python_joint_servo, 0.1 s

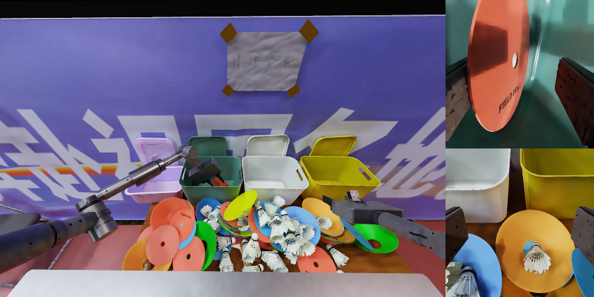R joints 59 -105 -68 -134 32 55 -9, 434 -443 267, 78 0 -63, -1 -100 -2, 78. L joints 35 103 -66 -50 -52 65 -46, 649 38 110, 8 -52 -85, 13 -84 53, 55. Torso joints 284. Base. Camera 78 0 793, 79 1 -61, 1 -100 -1
right.servo_j([1.037, -1.835, -1.186, -2.336, 0.557, 0.952, -0.161])
right.gripper.move(0.078)
left.servo_j([0.615, 1.804, -1.150, -0.880, -0.914, 1.126, -0.806])
left.gripper.move(0.055)
torso.move(0.284)
base.move(0.000, 0.000, 0.000)

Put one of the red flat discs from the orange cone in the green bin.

left.servo_j([0.628, 1.805, -1.150, -0.867, -0.914, 1.108, -0.785])
